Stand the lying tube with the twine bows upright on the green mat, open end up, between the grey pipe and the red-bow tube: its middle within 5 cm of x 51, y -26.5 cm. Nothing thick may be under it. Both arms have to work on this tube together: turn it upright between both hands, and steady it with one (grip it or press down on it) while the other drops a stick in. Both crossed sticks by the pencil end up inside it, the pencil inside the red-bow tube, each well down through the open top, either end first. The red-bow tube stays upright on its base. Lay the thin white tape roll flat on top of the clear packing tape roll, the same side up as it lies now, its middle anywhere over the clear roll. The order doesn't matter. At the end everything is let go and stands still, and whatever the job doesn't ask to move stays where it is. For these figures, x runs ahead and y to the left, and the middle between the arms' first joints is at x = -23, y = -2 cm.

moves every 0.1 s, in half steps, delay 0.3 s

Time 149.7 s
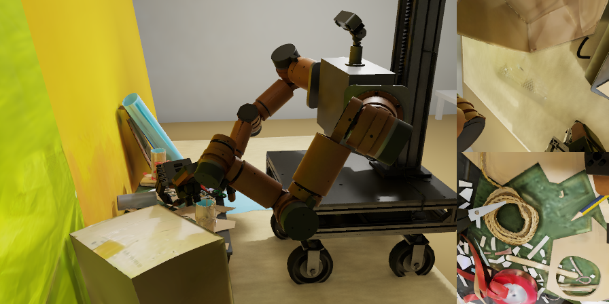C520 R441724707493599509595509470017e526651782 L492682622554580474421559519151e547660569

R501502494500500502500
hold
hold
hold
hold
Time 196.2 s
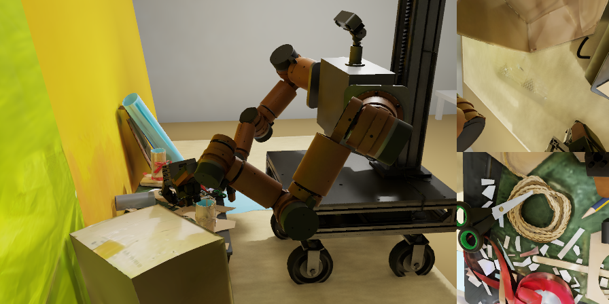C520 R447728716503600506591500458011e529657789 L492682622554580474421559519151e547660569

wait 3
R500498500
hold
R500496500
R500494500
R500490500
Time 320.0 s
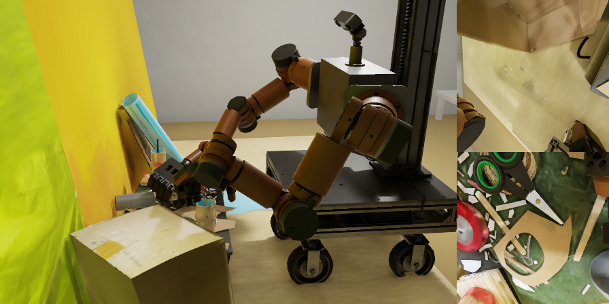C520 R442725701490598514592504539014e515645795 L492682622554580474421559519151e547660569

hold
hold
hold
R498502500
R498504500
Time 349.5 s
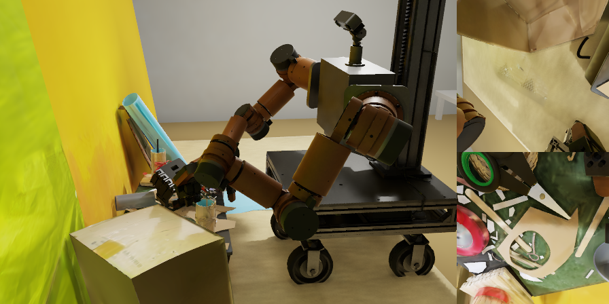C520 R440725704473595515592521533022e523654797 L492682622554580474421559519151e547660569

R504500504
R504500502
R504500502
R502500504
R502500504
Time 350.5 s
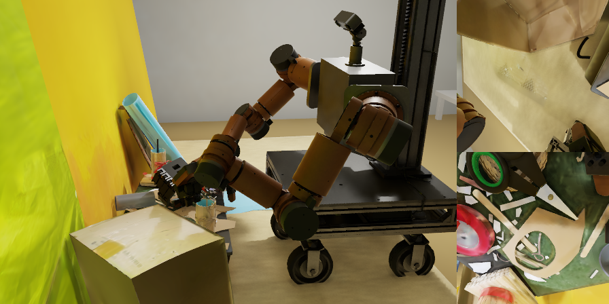C520 R441725706473595515592521533022e522655801 L492682622554580474421559519151e547660569

R506496505503500490500
R511490507506498483500
R508486503501498486509
R504492500501498490509
R502496500503498492500
R502496500503500492500
R502496500503500492500
R502496500501498492500
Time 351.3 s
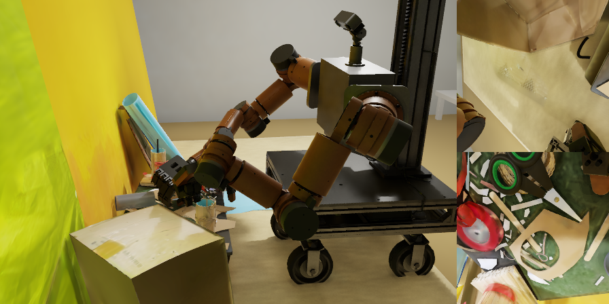C520 R443724707483597518593509536032e518652805 L492682622554580474421559519151e547660569

R502496502503498492500
R502496502503498492500
R502496500503498492500
hold
hold
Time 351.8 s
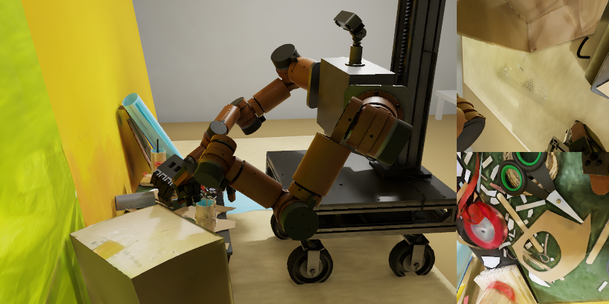C520 R445724707491597520593501537031e515647805 L492682622554580474421559519151e547660569

hold
hold
hold
hold
R498502498
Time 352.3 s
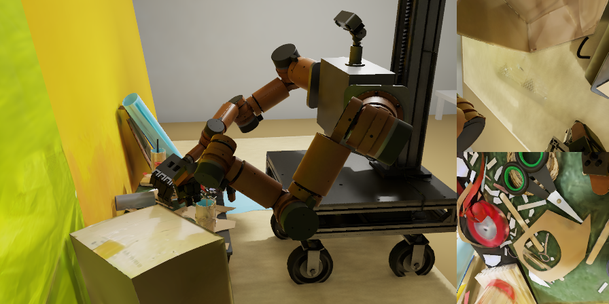C520 R445723707493597521593499537031e513645805 L492682622554580474421559519151e547660569

R496506496
R500508498
R502508500
R504504498
R508502497500498498500
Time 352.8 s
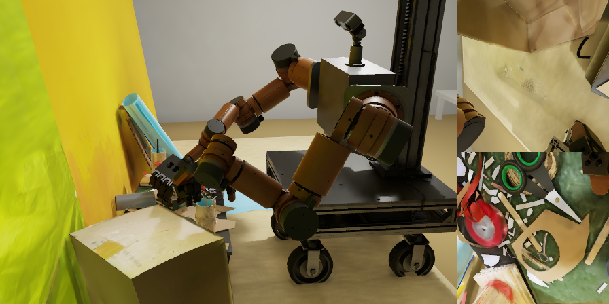C520 R444724707493597521593499537031e514646804 L492682622554580474421559519151e547660569

R504500498
R502500498500498500500
R506500499500496500500
R508500499
R506500499500498500500
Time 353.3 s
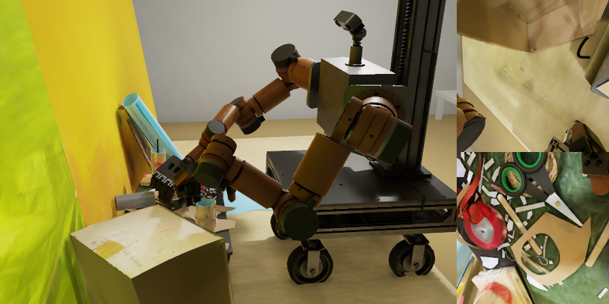C520 R445725706493597521592498538031e514647804 L492682622554580474421559519151e547660569

hold
R504500498500498500500
R504500498
R504500498500498500500
R506500499
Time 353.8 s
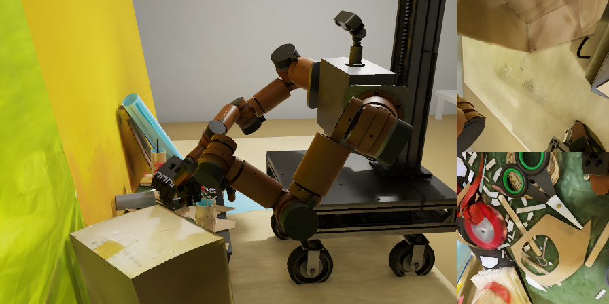C520 R447725706493597521591498541031e515647804 L492682622554580474421559519151e547660569

R506500499498498500500
R504500498e510512503
R504500498500498500500
R504500498
R504500498500496500500
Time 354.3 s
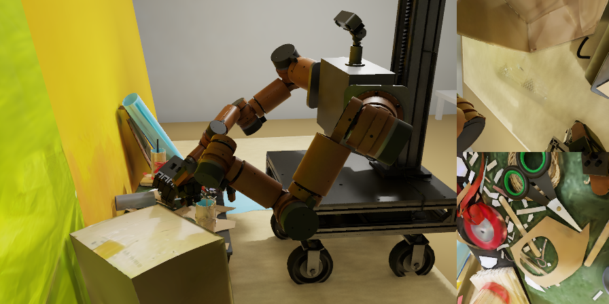C520 R448725706492598521591498542031e515649805 L492682622554580474421559519151e547660569

R504500498
hold
hold
hold
hold
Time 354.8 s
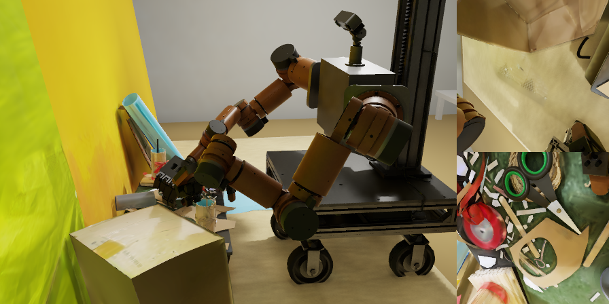C520 R449725705492597521590498544031e517650805 L492682622554580474421559519151e547660569

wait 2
R498500498
R496500496
R498500496
R498500496e495492493
R496500496502500498500e495492491
R494500497
R496498496
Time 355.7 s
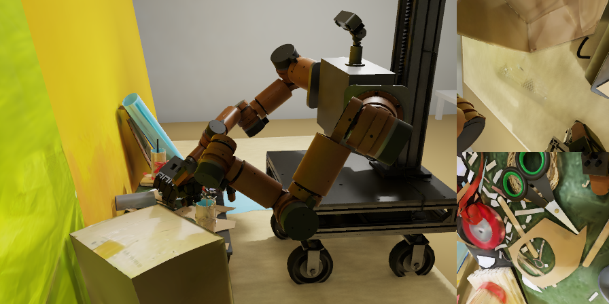C520 R449725705493598520590498544031e517651804 L492682622554580474421559519151e547660569

R496500498
R496500498
R498500496
R498500496
R496500496
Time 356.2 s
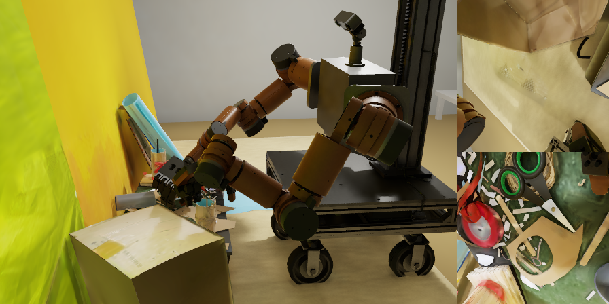C520 R447725704492597521590497544031e517650802 L492682622554580474421559519151e547660569

R496502496
R498502496502500500500e495492489
R498500496e491486493
R496498498
hold
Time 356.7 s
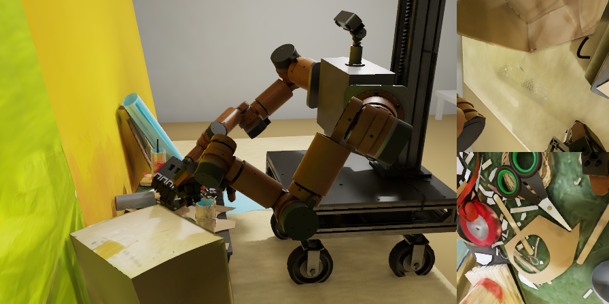C520 R447725703492597522589497545031e518651800 L492682622554580474421559519151e547660569

hold
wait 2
R502498504
R504498504
R501498506
R502498504
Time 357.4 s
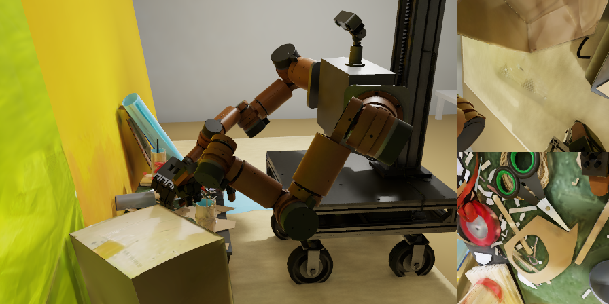C520 R447725702492597522590497544031e517650799 L492682622554580474421559519151e547660569

hold
R502498502
R502498504
R499500506
R502500504
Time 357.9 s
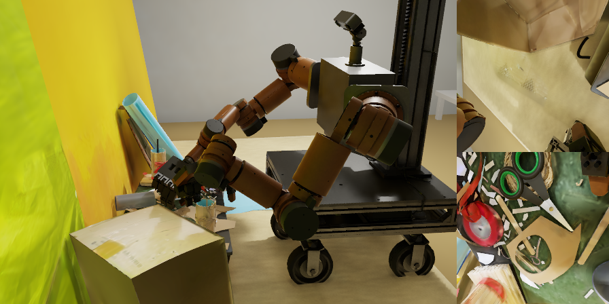C520 R447724703492597522590497544031e516648801 L492682622554580474421559519151e547660569

R504500504
R502500504
R500502502
R500504500
R500504500
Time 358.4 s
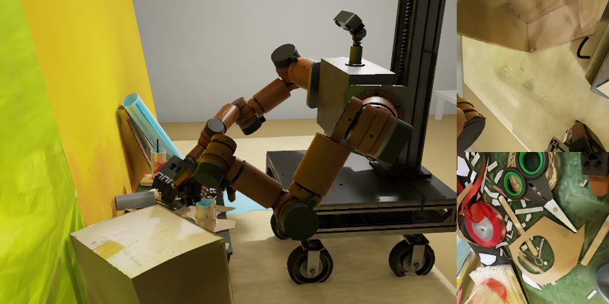C520 R448724705492597522590497544031e515647803 L492682622554580474421559519151e547660569

R500504500
hold
hold
hold
hold
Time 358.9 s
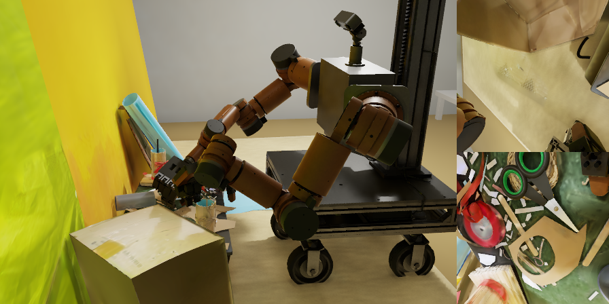C520 R448725705492597522590497544031e516648803 L492682622554580474421559519151e547660569

hold
R498500498
R496500496502500498500
R498500496
R496500498
R496500496
R498500496
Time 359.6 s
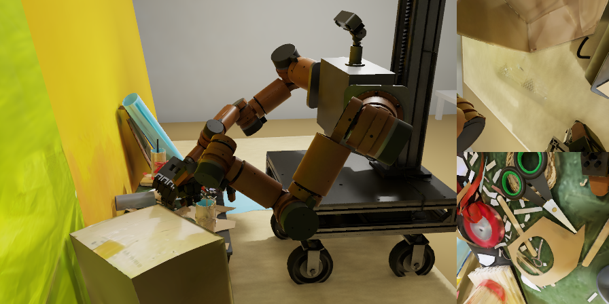C520 R448725704493597523590496544031e515648802 L492682622554580474421559519151e547660569

R496500496
R496500496
R498500496
R498500498
R498500496
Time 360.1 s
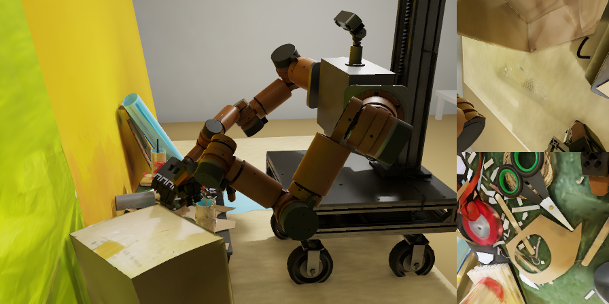C520 R447725703493597523590496544031e516649800 L492682622554580474421559519151e547660569

R496500496
R496500496
R498500496
R498500496
hold
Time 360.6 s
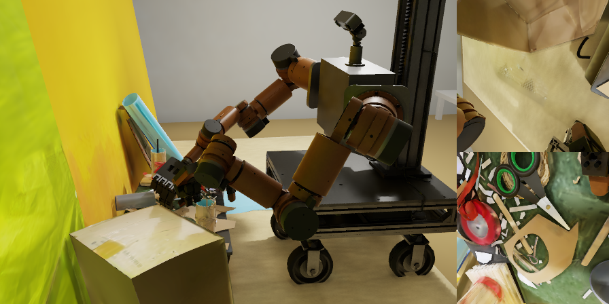C520 R446725702493597523589496544031e517649798 L492682622554580474421559519151e547660569

hold
hold
hold
R500502500
R500504500502500502500
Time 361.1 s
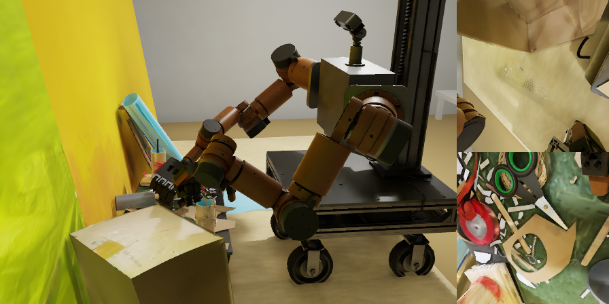C520 R446725702493597523590496544031e517649797 L492682622554580474421559519151e547660569

R498502498502506502500
R498500496500512500500
R496502502502508500500
R496500502502506500500
R496498498500510500500
R496500496502512500500
